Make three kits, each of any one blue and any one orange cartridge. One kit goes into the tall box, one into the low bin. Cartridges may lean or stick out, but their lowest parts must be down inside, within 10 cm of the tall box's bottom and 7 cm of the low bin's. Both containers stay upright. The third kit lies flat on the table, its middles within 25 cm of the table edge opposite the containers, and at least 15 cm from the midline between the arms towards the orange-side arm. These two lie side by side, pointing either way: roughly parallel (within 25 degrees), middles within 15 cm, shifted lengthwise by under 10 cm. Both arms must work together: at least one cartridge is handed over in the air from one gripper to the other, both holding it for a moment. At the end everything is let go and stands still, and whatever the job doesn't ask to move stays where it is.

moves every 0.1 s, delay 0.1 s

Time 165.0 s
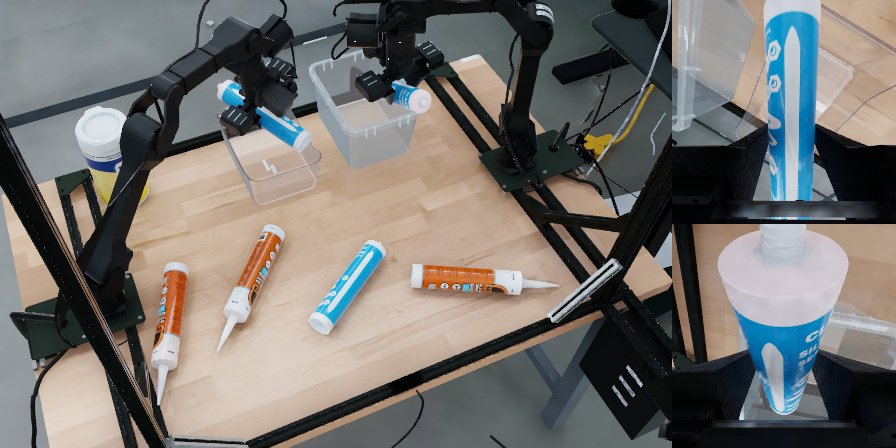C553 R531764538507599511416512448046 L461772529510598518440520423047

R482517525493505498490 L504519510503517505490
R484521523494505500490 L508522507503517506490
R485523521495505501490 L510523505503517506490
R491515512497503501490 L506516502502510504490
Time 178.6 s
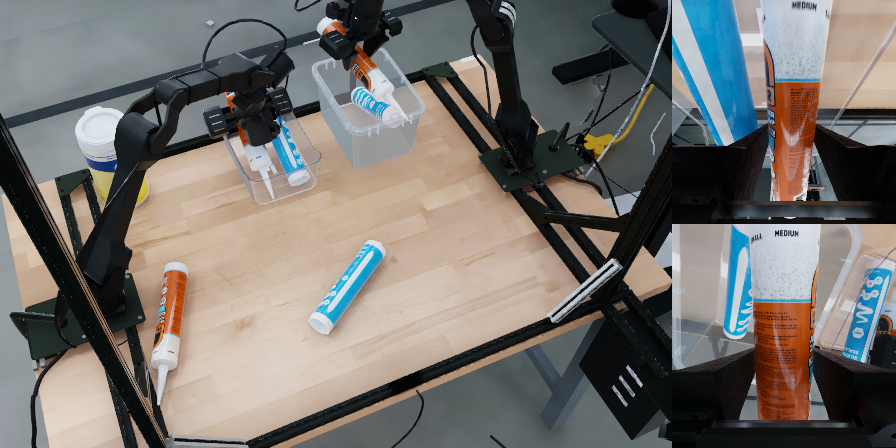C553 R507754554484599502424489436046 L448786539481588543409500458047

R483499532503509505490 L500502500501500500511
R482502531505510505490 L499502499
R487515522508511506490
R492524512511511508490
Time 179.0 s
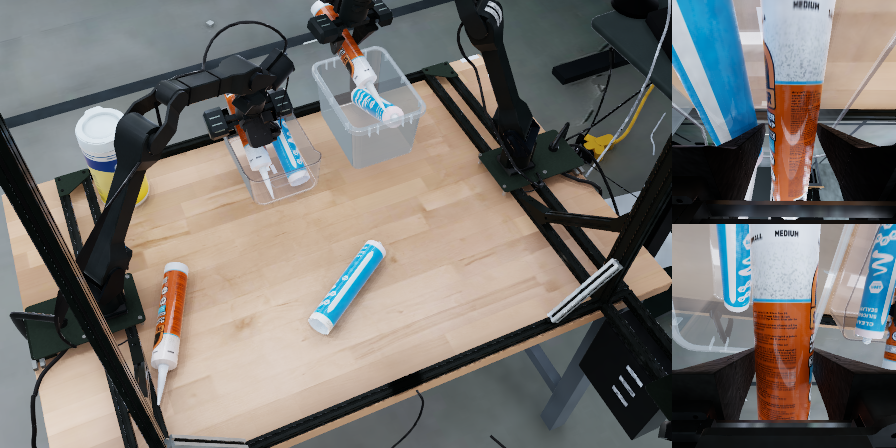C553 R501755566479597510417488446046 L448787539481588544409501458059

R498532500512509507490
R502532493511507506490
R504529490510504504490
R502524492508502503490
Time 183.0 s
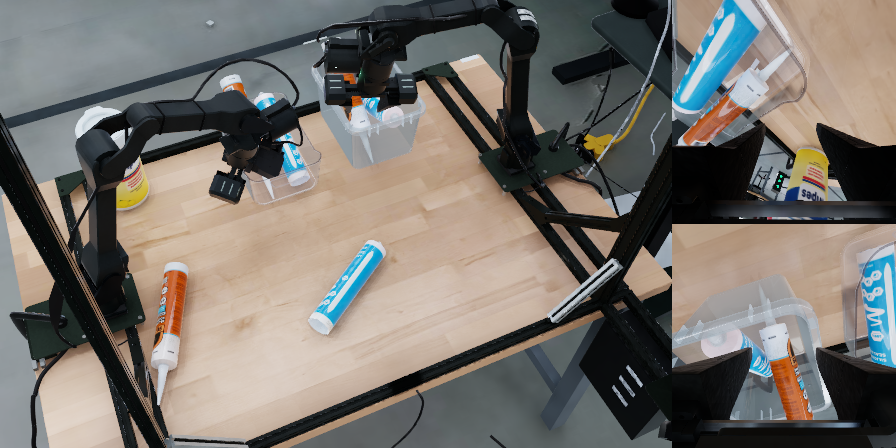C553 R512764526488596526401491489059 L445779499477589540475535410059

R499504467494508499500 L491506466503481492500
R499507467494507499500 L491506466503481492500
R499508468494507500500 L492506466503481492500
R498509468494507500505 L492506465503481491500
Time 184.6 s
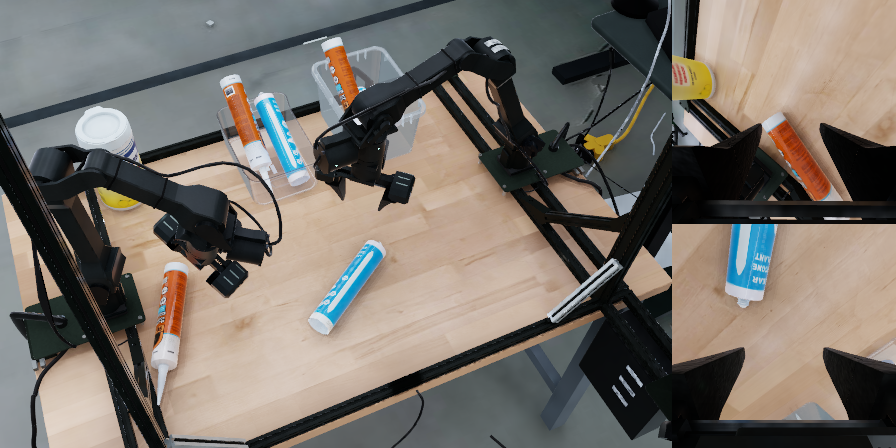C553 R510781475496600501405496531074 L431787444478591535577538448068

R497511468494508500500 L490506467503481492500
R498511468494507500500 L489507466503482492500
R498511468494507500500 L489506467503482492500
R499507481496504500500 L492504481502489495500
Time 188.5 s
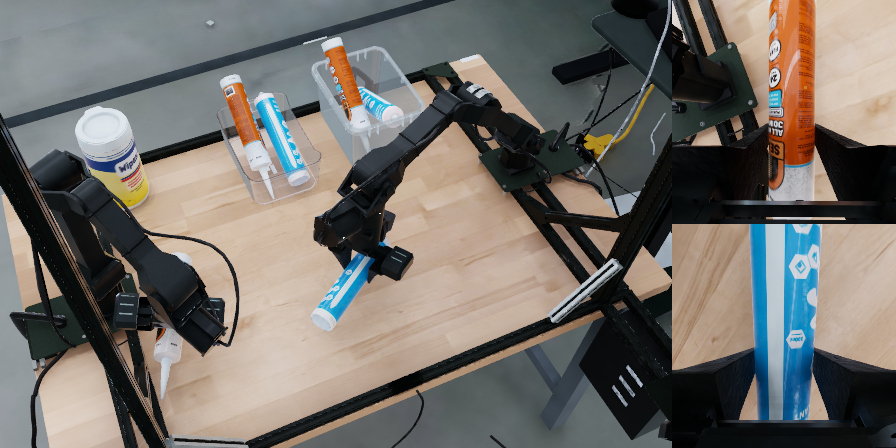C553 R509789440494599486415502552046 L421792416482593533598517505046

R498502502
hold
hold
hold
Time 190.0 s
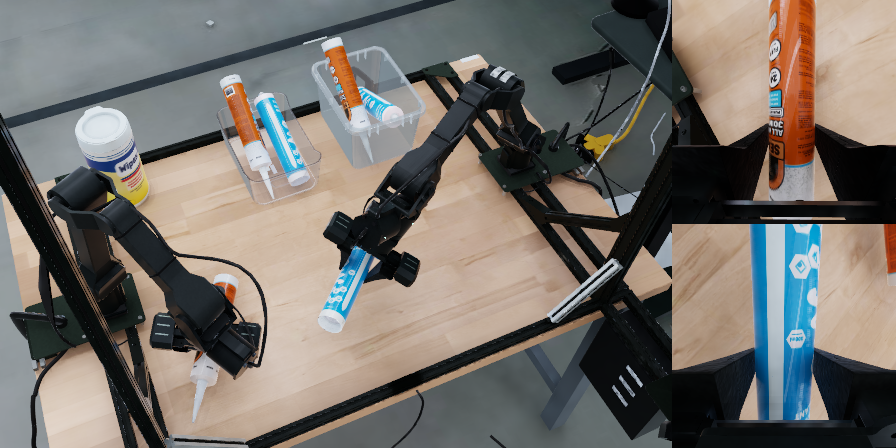C553 R505785437454588490415459534046 L441799407498595533599505491046

R495493498504493519490 L511510490500503496490
R495493497504494519490 L506510494500502497490
R495493497504494519490 L503508496
R495493497504493519490 L501507498500500499490
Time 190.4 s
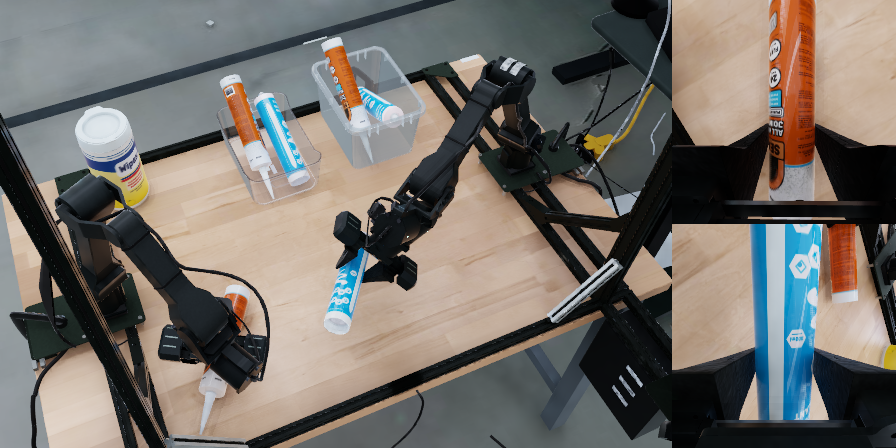C553 R503783436434574488426437523046 L445803404503594533599501488046

R495493498504493519490 L501507499
R495493497504493519490 L501505499500500499514
R495493497503494519490 L500503499500500499514
R495493498504494519490 L500501500500500499511
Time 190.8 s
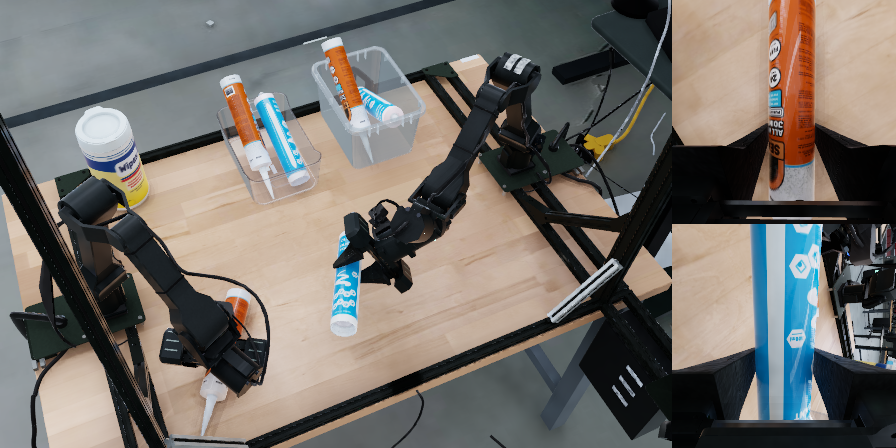C553 R501780435418555483443419512046 L445805403504594533599500487053

R496493498504494518490
R497496499503496511490
R498496499502496510490
R497496499502496511490
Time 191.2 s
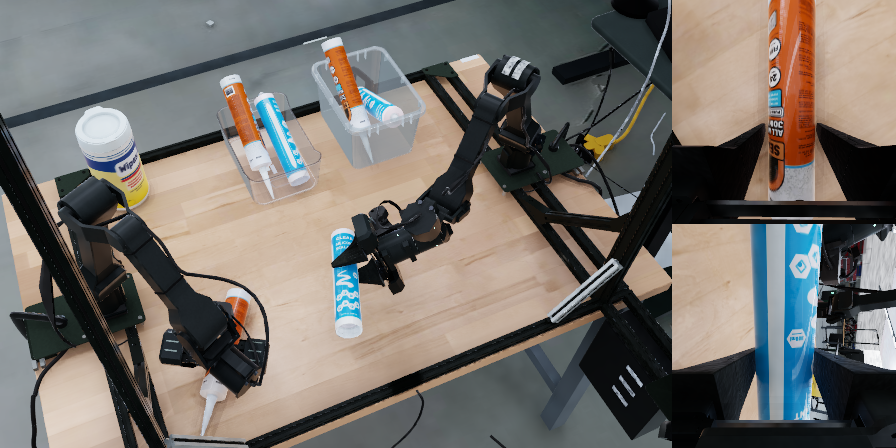C553 R499778434410538478460408504046 L445805403505594533599500487059

R497497499503496512490
R498496498503496512490
R498497498503495513490
R498496498502495512490
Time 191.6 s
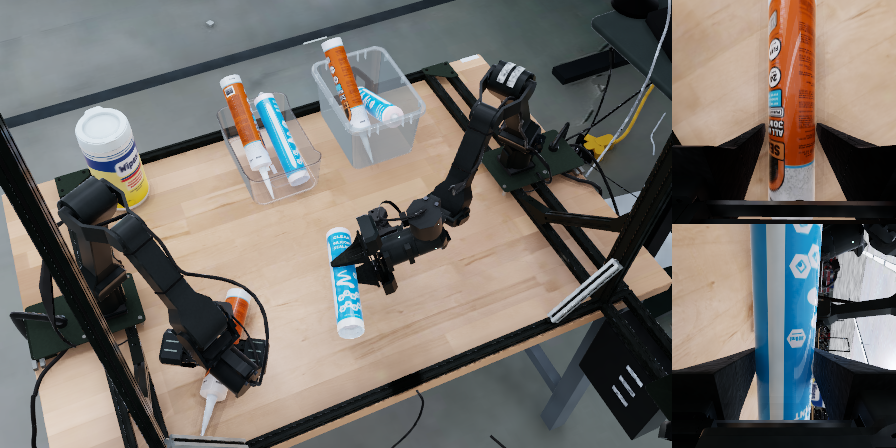C553 R498777433407524473476403499046 L445805403505594533599499487059

R499497499501498506490
hold
hold
hold
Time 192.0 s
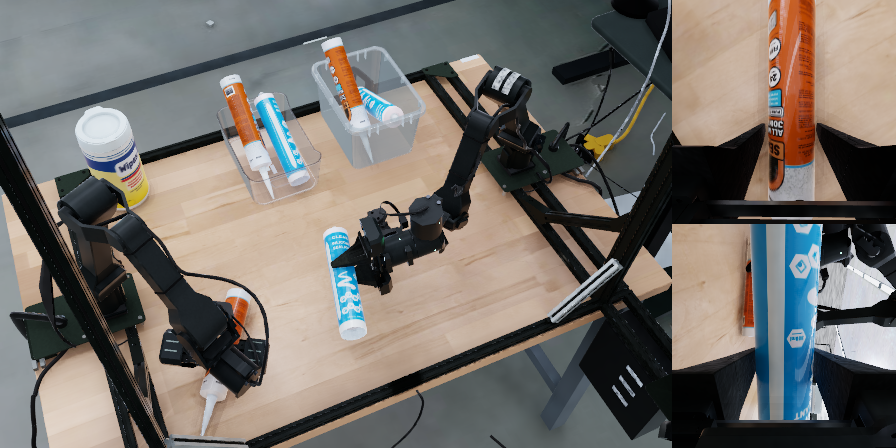C553 R498776433406517470483402496046 L445805403505594533599499487059

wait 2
L500488502499500499500
L500476505497499497500
L504470509496499494500
L508471511495499492500
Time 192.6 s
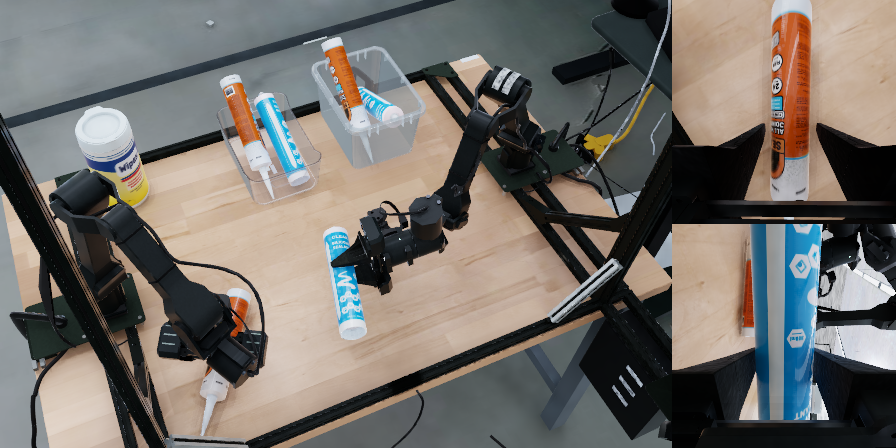C553 R498776433406517470483401496046 L445799404508595530599496489059

L515474512495498490500
L521477512495498488500
L526478512495498487500
L527479511495498487500
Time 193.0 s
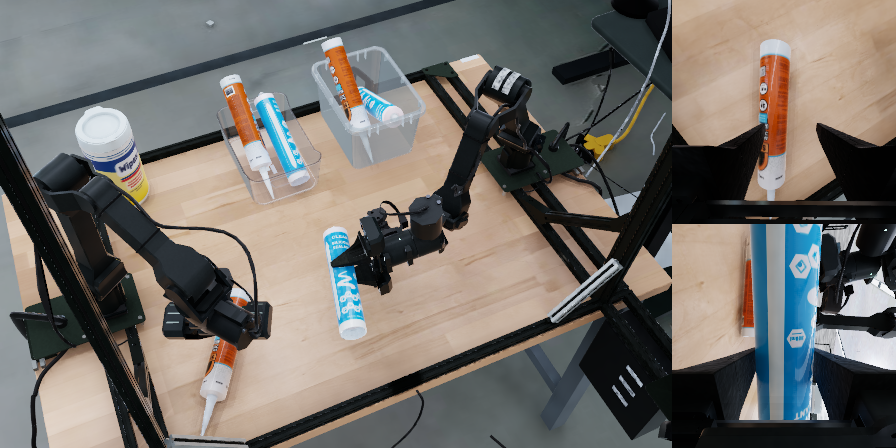C553 R498776433406517470483401496046 L452789409520595524598481492059

L528481511496498487508
L529481511496498487508
L529481511496498487509
L528481511495498487505
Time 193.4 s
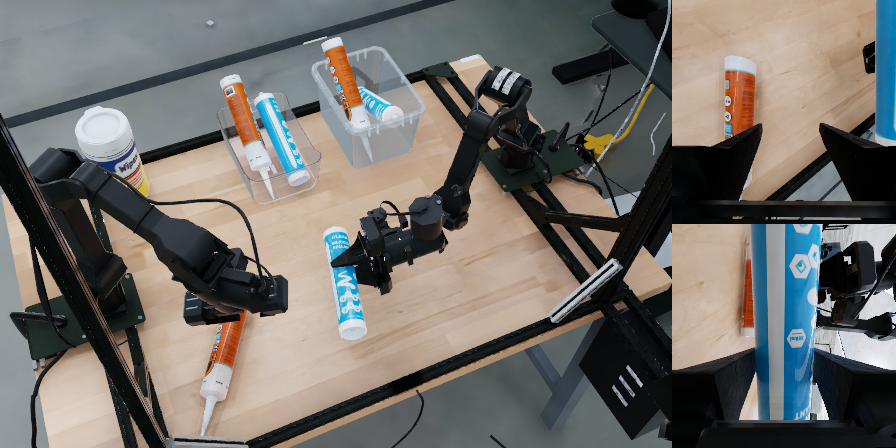C553 R498776433406517470483401496046 L464781413537591519593463496066

L528482511495498487507
L529482510495499487505
L529482510495498487507
L529482510495498487500
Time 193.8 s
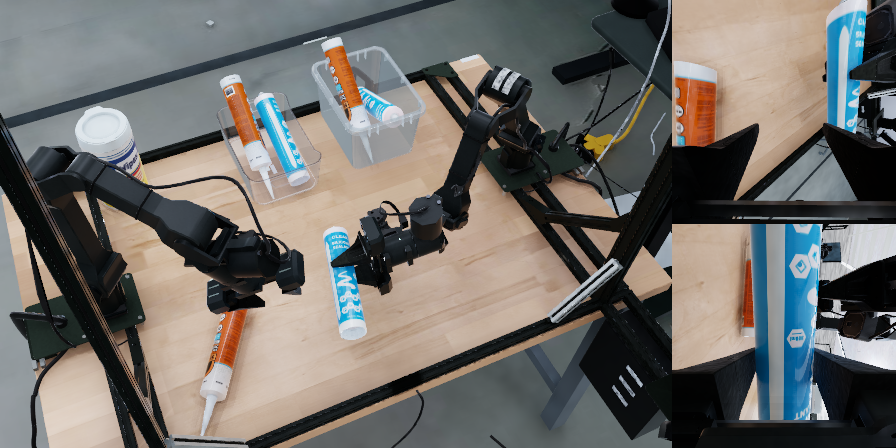C553 R498776433406517470483401496046 L476774418552584515585447502074

L518490506497499492500
L516492505498499493500
L517493505498499493500
L519492506497499493500
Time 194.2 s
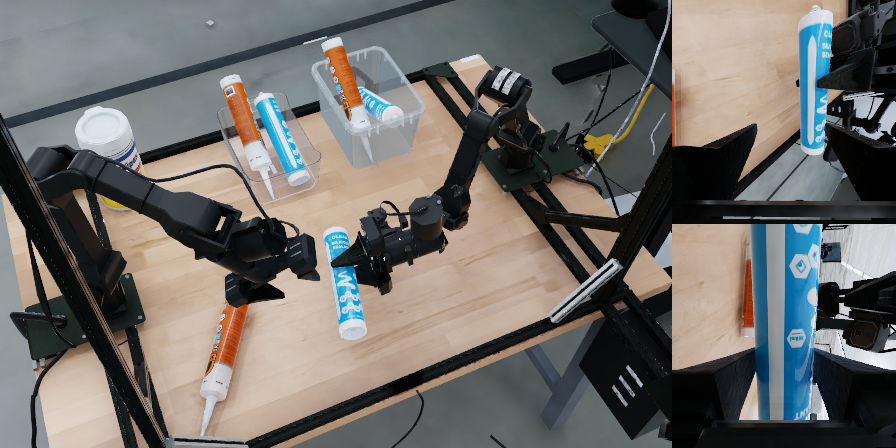C553 R498776433406517470483401496046 L484770420563577512577436506078

L511496503498500496500
L509498502499500497500
L510500502499500497500
L510499502499500497500
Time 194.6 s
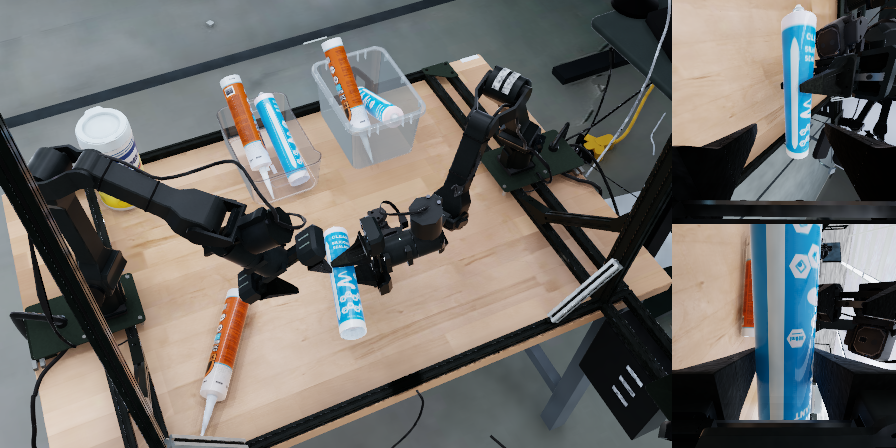C553 R498776433406517470483401496046 L489768422568573511572432508078

L508499502499499497500
L507499502
L506501501499500499500
L505500500499500498500
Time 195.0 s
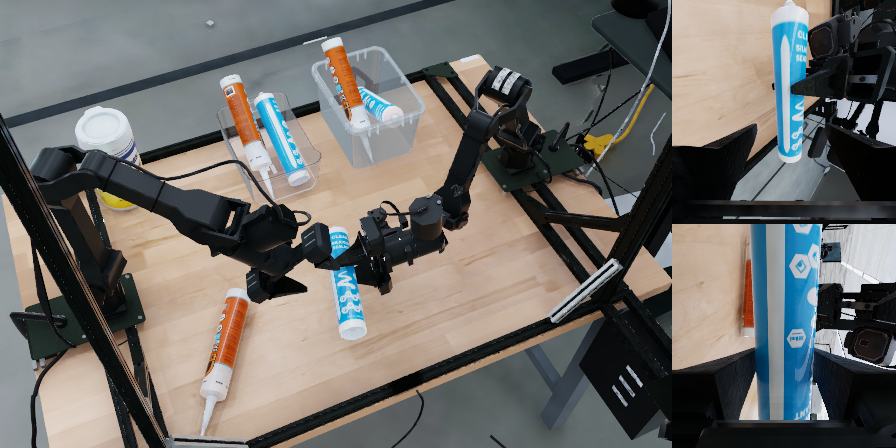C553 R498776433406517470483401496046 L493768423570570510570429510078

L505500501
L505500501500500499500
L504500502
L502501500
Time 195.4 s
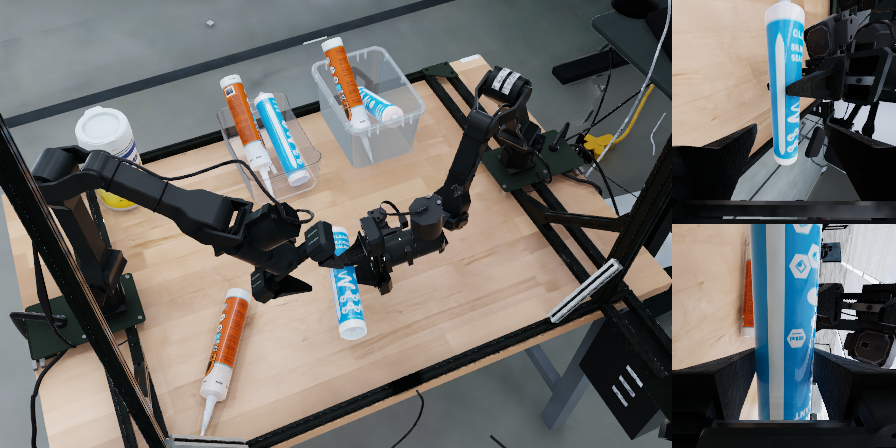C553 R498776433406517470483401496046 L495767423572569510568428511078

hold
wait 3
L509509500
L515516499
L517518499500499499500
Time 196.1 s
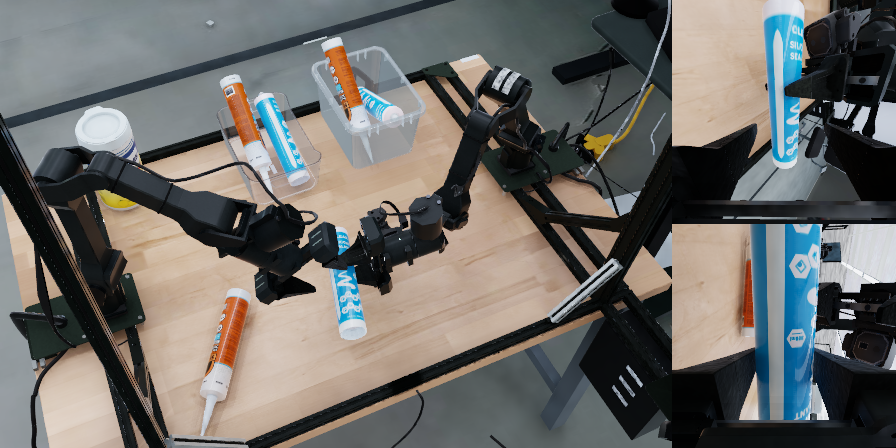C553 R498776433406517470483401496046 L497769423572569510568428510078

L513514499
L510511500500499500489
L508508501500500500489
L507507501500500500493
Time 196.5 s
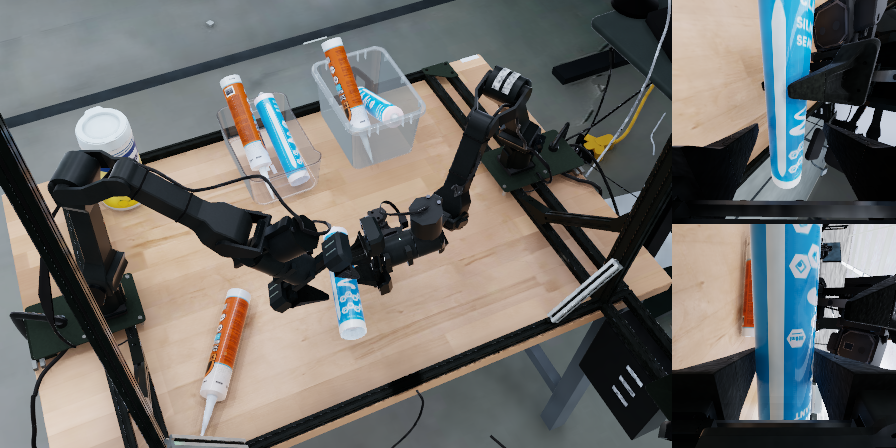C553 R498776433406517470483401496046 L502775423572569511568427511071

L506506501
L505504501
L504504501
L503504501
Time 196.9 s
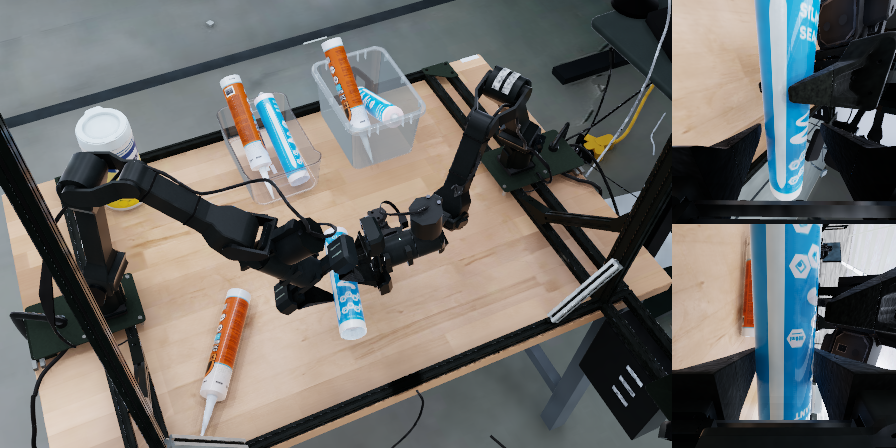C553 R498776433406517470483401496046 L504777423572569511568427511068

L502502500
L503503501500500500464
L503504500500500500464
L502503500500500500476
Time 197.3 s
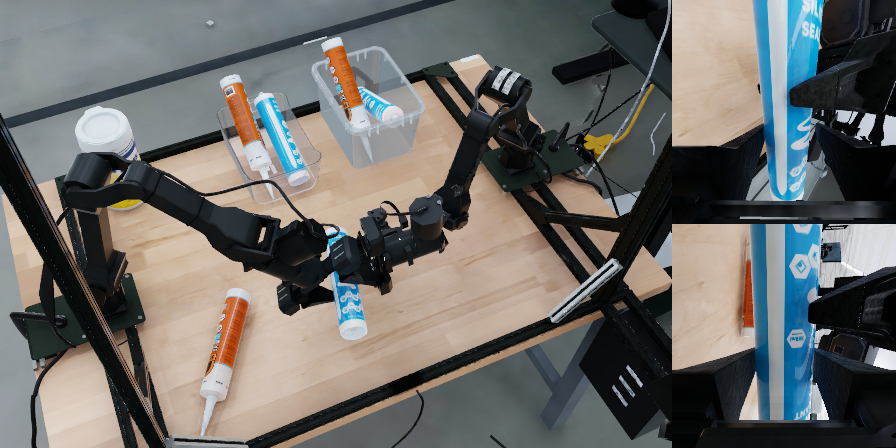C553 R498776433406517470483401496046 L505779423572569511568428511051

L501500500500500500486
L501499501500500500486
L501499502500500500486
L501498501
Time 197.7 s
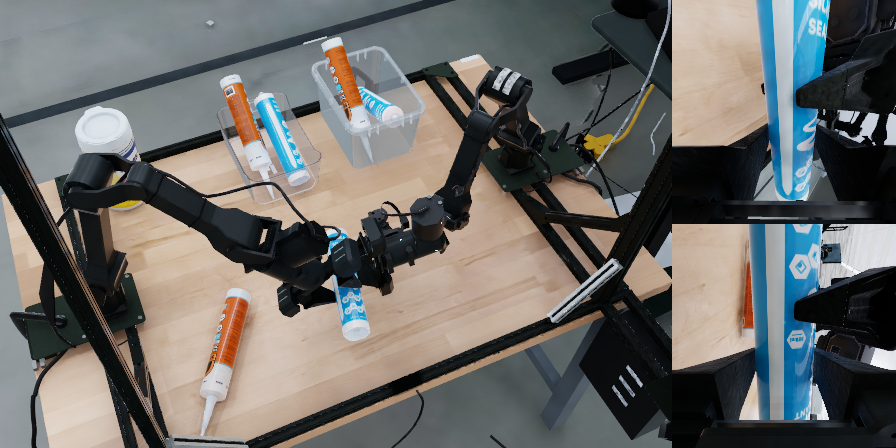C553 R498776432406517470483402496046 L505779423571569510568428511046

hold
hold
hold
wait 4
R500500501500500500527
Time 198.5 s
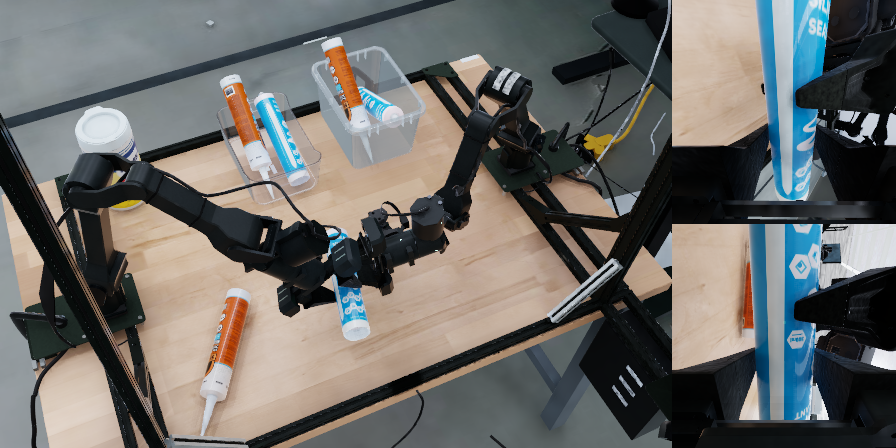C553 R498776432406517470483401496046 L505779423571570510569428511046

R500500502500500500527
R505501503500500500521
R511503503
R521500506 L489507494500502506490
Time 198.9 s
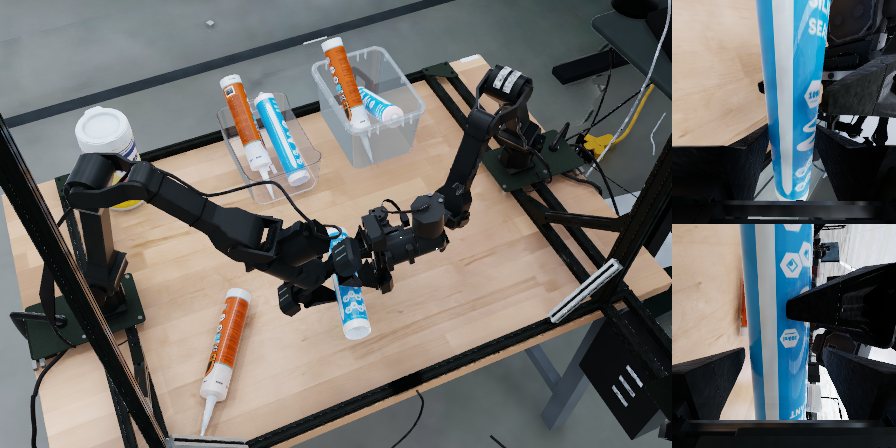C553 R499775433406516470484401497072 L505779423571570510569428511046

R528499509 L478514486500505513490
R530495510 L471518483500506517490
R527490510 L470519483500506518490
R524487508 L471517483500505517490
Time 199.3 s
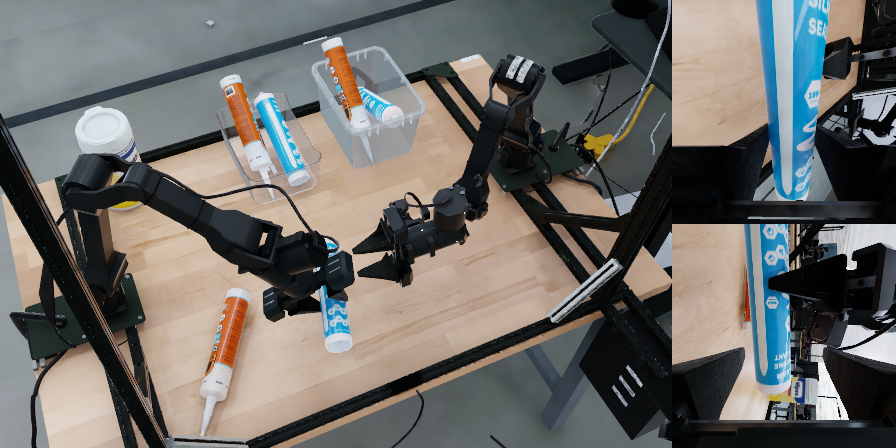C553 R509773436406516470484401498072 L497784419559581507581441506046

R521489508 L471517483500506517490
R517491506 L470519484500506518490
R515493506 L470518483499506518490
R512494504 L471518484499505518490
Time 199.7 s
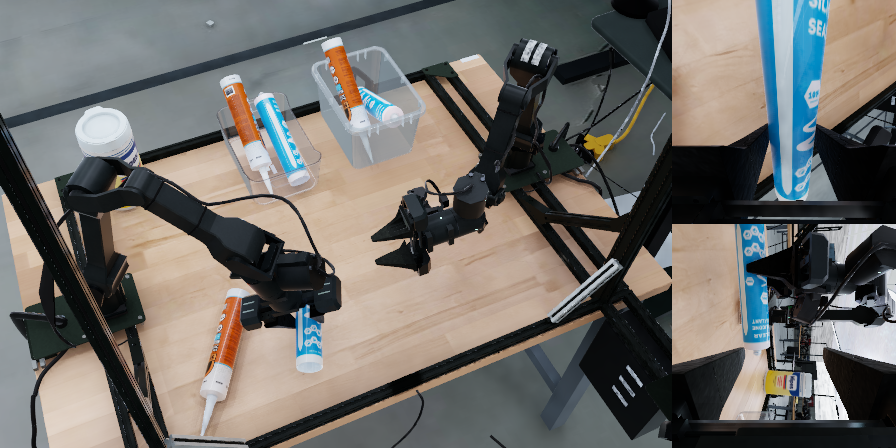C553 R517767439406515470485401498072 L485791412538592502592462500046

R509496503 L470518483500505517490
R505498502 L473518485500505516490
R504500501 L477516487500505514490
R503501501 L482513491500504511490
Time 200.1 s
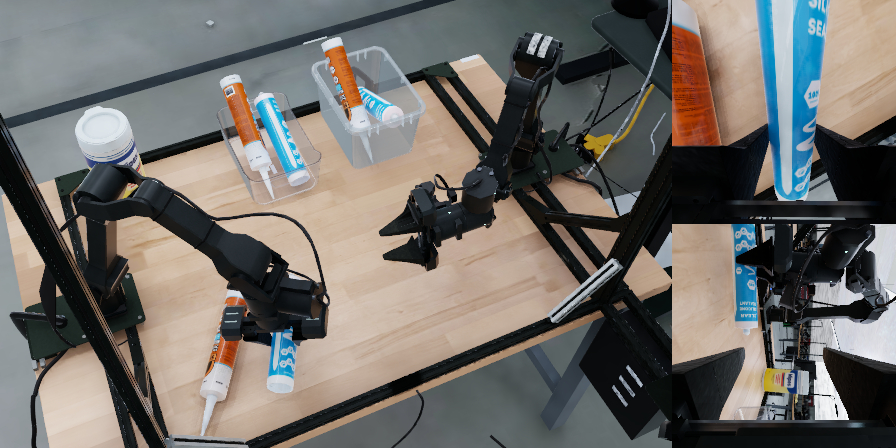C553 R520765440406515470485401498072 L473797406517599500598483493046

R502501501 L490507495500502505490
L492508496500501504490
R501503501 L492509496500501505490
R501502500 L492509496500501505490
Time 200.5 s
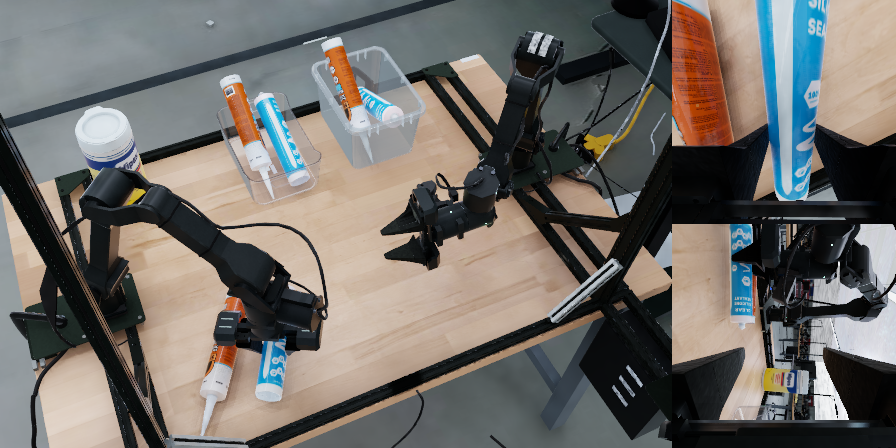C553 R520765440406515470485401498072 L469801403508600500599492490046

L493507497500501504490
L494506498500501504490
L495506499500501503490
L496504499500501502490
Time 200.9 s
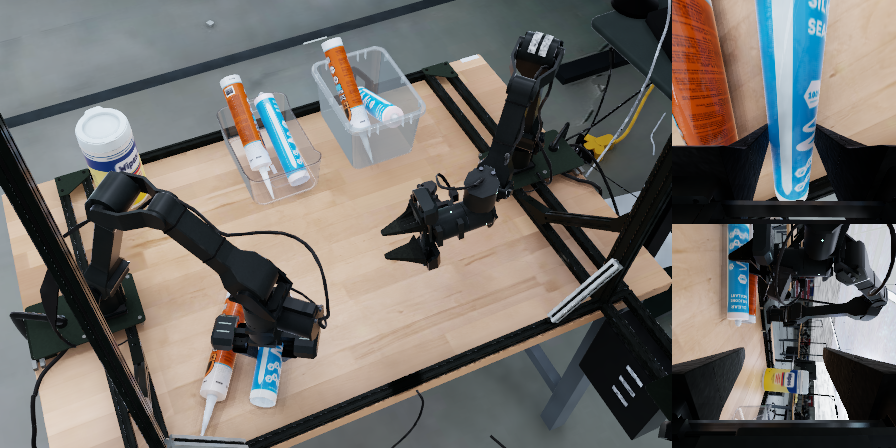C553 R520765440406515470485401497072 L467803402503600499599497488046

L495504498500500503490
L496504498
L497504499500500502514
L498504499500500501513
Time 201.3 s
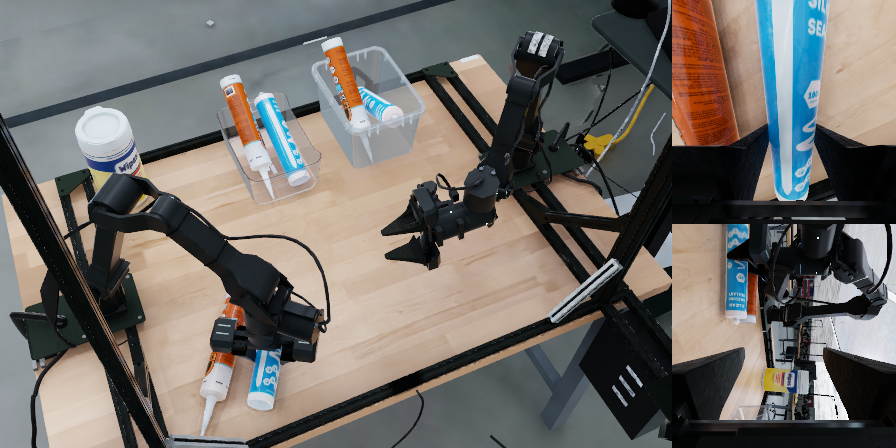C553 R520765440406515470485401497072 L466804401501600499599499487047

L498503500500500501511
L498503501
L498502501
L498501501
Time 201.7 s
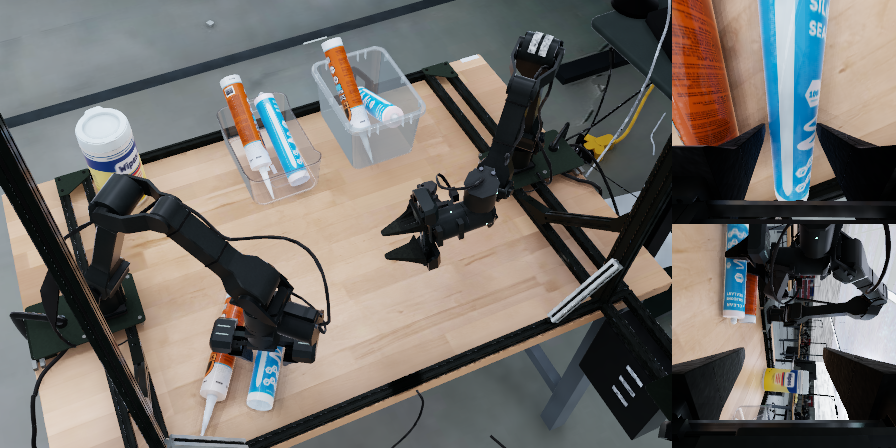C553 R520765440406516470485401497072 L466805401501600499599499487059

L498502500
L498502500
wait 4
L500486500
L499472501
L500458500500500499507
L500452500500500499507
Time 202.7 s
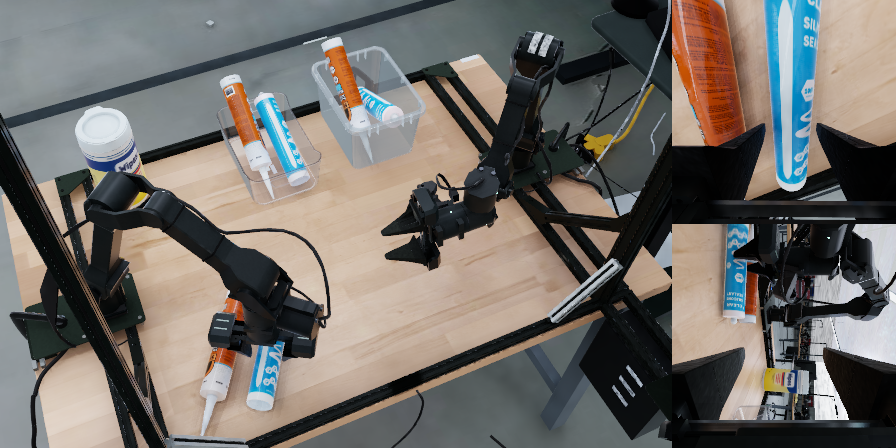C553 R520765440406516470485401497072 L466798402500600499599500487060

L499452500500500500513
L499455500500500500510
L499474501500500500506
L500492500
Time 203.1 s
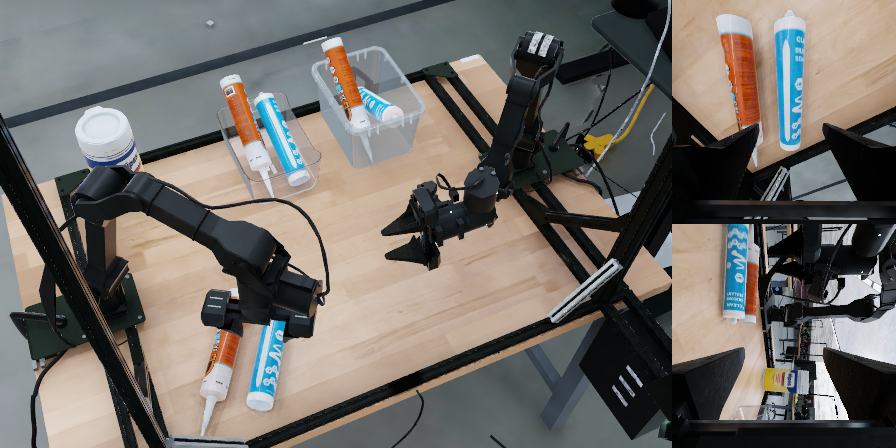C553 R520765440406516470485401497072 L465781401500600499599500487073

hold
hold
hold
hold
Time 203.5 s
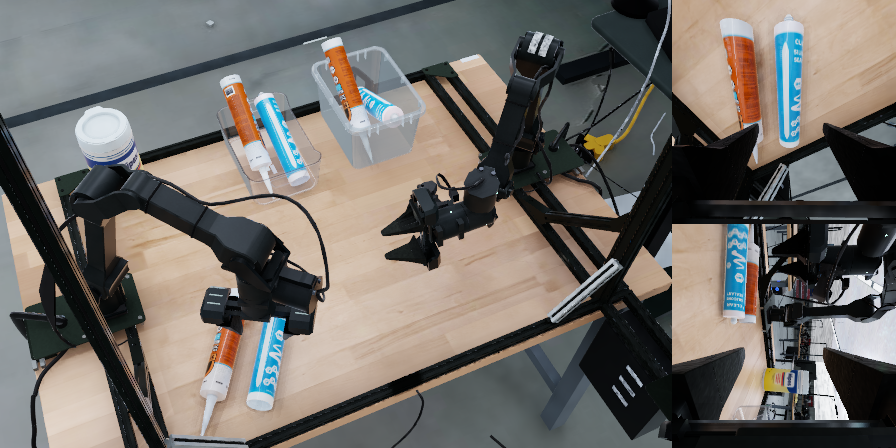C553 R520765440406516470485401497072 L466780401500600499599500487074

hold
hold
hold
hold
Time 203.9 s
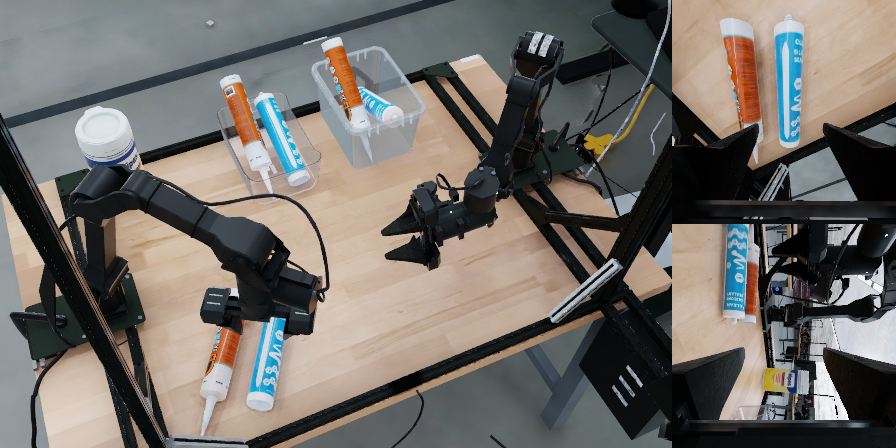C553 R520765440406516470485401497072 L466780401500600499599500487074

hold
hold
hold
hold
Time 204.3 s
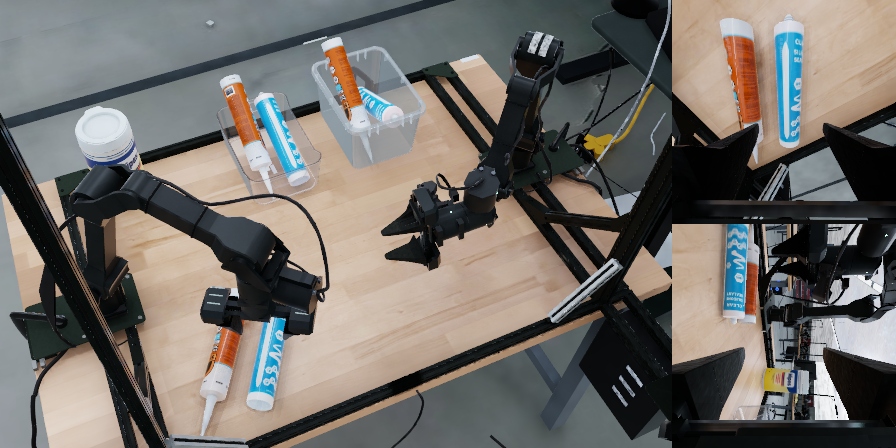C553 R520765440406516470485401497072 L466780401500600499599500487074

hold
hold
hold
hold
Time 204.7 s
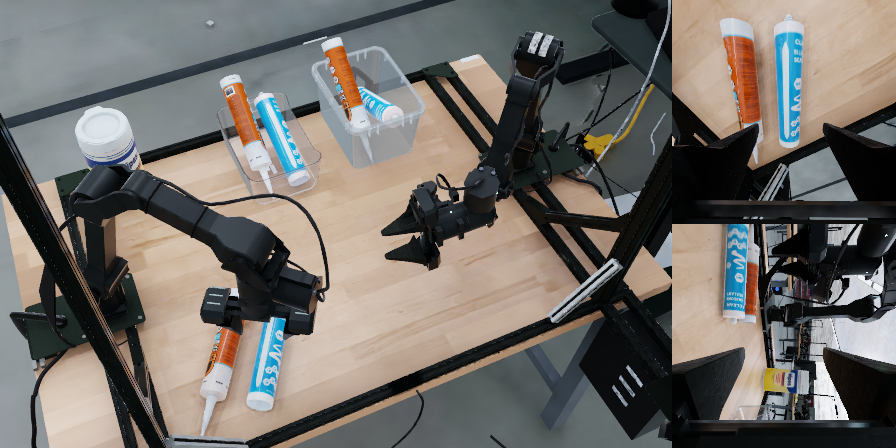C553 R520765440406516470485401497072 L466780401500600499599500487074

done
